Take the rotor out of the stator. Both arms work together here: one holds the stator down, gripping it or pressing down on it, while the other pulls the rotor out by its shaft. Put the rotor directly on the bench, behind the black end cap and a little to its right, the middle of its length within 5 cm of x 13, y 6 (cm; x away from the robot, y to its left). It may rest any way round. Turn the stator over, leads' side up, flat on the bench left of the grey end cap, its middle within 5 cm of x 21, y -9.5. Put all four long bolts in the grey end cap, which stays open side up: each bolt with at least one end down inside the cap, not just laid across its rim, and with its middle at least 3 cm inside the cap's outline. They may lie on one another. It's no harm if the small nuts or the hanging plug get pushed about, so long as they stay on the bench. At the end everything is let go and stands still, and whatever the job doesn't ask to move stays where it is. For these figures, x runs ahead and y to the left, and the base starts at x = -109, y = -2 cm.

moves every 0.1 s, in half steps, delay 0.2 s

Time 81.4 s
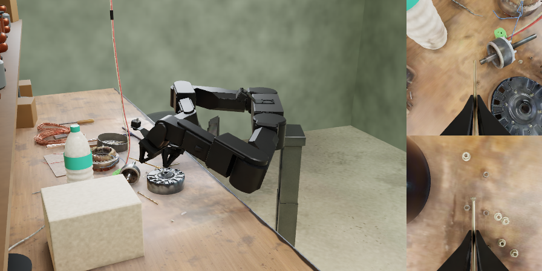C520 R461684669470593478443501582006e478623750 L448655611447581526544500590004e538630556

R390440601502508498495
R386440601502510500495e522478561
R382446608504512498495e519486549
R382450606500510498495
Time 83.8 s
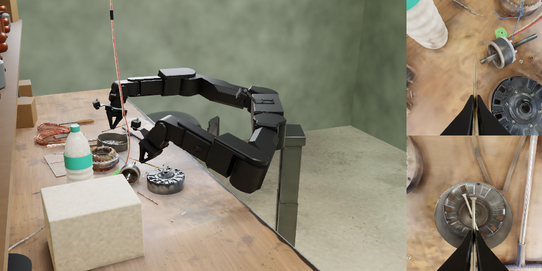C520 R401664723477596487449500586006e483614765 L448655611447581526544500590004e538630556

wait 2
R500510498 L509500521
R498522498 L519498543
R498550496 L542496596498508502496
R498574496502498496495 L555492637496512504496
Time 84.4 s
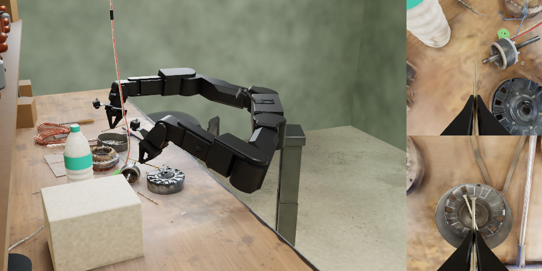C520 R401664722476596486449500586006e482615765 L448656611447581525540498592004e536630557

R502584498502498494495 L562488658496516504496
R504584498502498494495 L562480656496516506496
R504552498502498496514 L545480646496514508496
R504532500504500498510 L529484641496514508496
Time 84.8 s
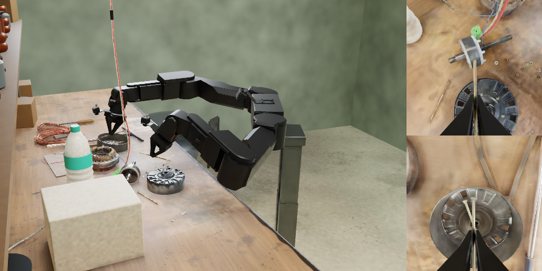C520 R400674721476596484448501585006e481618765 L457657635448582524539497592004e523628562

R502524500504500498508e498500492 L504492632498512504496
R504524498e497500490 L488492625498510504496
R504484498 L459494613498506504496
R502448498 L433494608498504506496
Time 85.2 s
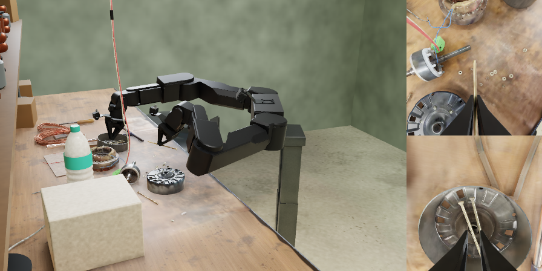C520 R400678722477596486448500585015e481618764 L459657661449582526543498590004e501625578

R505420524498500502510 L408496598
R509412550498502504510 L400500596
R524428593498502502524 L393502593
R537446620498500500520 L393512593
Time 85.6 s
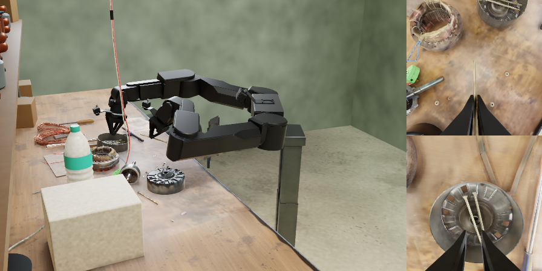C520 R401666725478597487447499585024e484614768 L444657682447581527546500589004e485623598

R544468630498500500518 L393516592
R545478624498500500508 L391514591
R547496611 L391510589
R542508606 L391512587500494498496
